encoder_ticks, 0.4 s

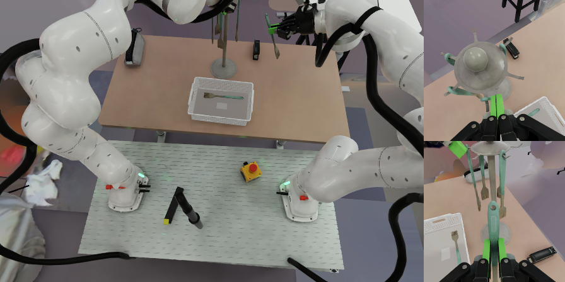R joints 59 -27 -46 -132 48 139 -85, 535 -206 327, 32 80 -50, 93 -38 -1, 13. L joints -35 -4 -5 -104 13 135 -18, 543 -7 392, 55 -26 -80, -43 -90 0, 0. Camera -258 -5 980, 40 2 -91, 6 -100 0
2715,1741,1529,548,2592,3625,1076,13,1651,2001,1997,868,2195,3587,1843,0

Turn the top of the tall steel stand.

2715,1741,1529,548,2592,3625,1076,0,1660,1982,2062,837,2022,3619,2133,0
